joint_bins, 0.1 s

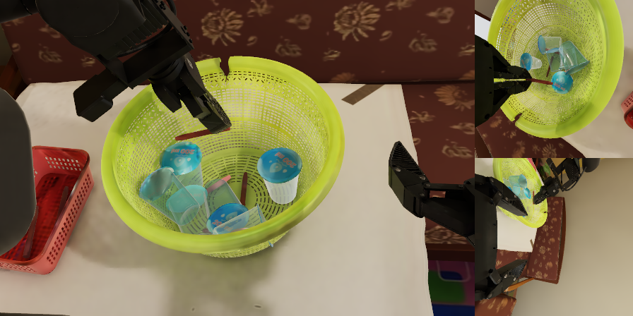R joints 30 -10 -53 -161 -37 58 31, 370 -334 285, 93 25 -28, 26 -96 1, 108. L joints -95 14 -90 -82 -94 -68 -1, 505 -50 153, 21 -29 -93, 91 40 9, 6. Camera 3 -193 698, 61 16 -77, 10 -99 -12

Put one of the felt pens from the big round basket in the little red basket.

128 128 128 128 128 128 128 255 125 137 136 124 151 118 106 0
